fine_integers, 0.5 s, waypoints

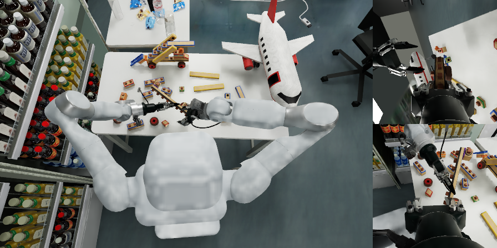R 371 -7 180, 23 56 -79, 94 -34 4, 68. L 451 4 146, 18 -96 -23, 29 27 -92, 31. Camera -27 -25 1216, 32 -1 -95, -6 -100 -1
37110,-686,17972,-21910,-15594,-7748,6789,45130,404,14624,1723,22281,-17134,3134

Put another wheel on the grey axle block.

38036,11439,8594,-26123,-11355,-6984,6820,46013,-2013,14357,5366,22622,-18796,0
